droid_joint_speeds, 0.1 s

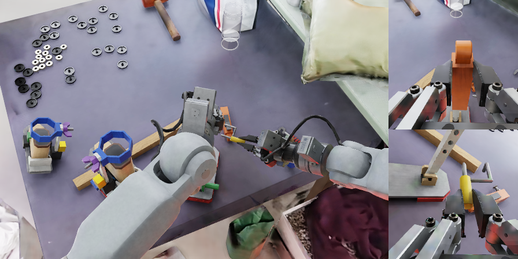R joints -23 21 -47 86 44 13 -5, 569 -297 107, 76 46 -46, 63 -70 34, 13. L joints 5 -85 41 -83 -72 35 -39, 618 -222 251, 68 -50 -54, -59 -81 1, 23. Camera 107 52 1030, 50 -23 -84, -42 -91 0

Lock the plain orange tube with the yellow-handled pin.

[-0.12, 0.03, 0.23, -0.11, -0.14, 0.04, -0.29, 1.00, -0.09, -0.13, 0.11, 0.26, -0.06, -0.13, 0.00, 0.92]
